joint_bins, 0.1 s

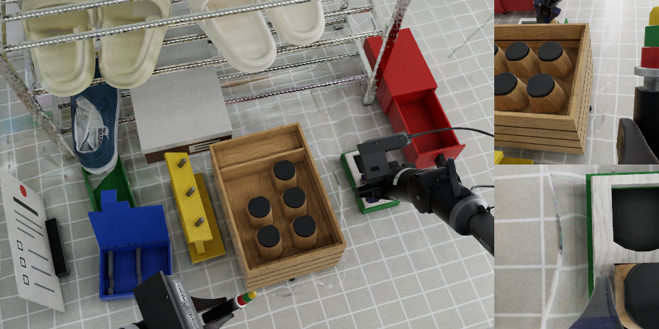R joints 5 97 -52 2 21 2, 381 -257 61, 48 4 -88, 4 -100 -2, 54. L joints -17 54 -38 -61 57 94, 173 83 231, 26 -82 -51, -97 -21 -15, 16. Camera 19 79 997, 43 -10 -90, -22 -98 0

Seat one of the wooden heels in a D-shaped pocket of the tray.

128 125 125 128 134 128 137 128 128 128 128 128 128 0
